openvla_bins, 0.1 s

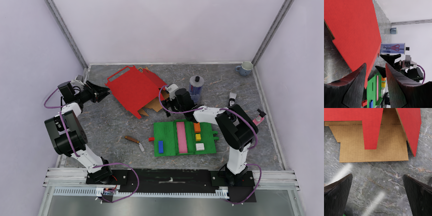R 48 -17 1058, -50 -28 82, 79 -54 29, 86. L -296 -92 992, 63 -53 57, 33 -49 -81, 32. Camera 970, -4 -50 -87

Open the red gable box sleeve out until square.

128 128 128 128 128 128 255 124 128 138 126 135 123 90
